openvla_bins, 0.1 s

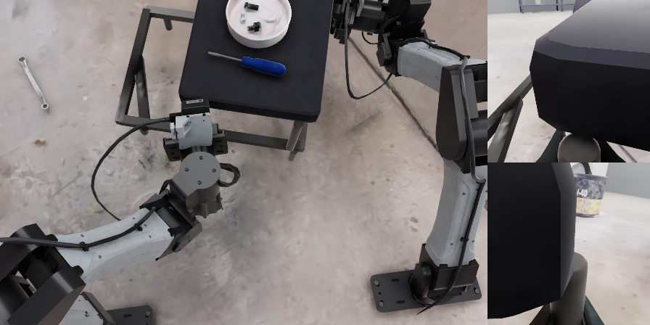R 122 -301 837, -97 -22 9, 23 -93 27, 15. L -91 -100 761, -15 -90 41, 99 -15 5, 14. Camera 883, -1 -36 -93

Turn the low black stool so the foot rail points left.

124 126 133 128 126 122 0 130 132 131 127 125 122 0
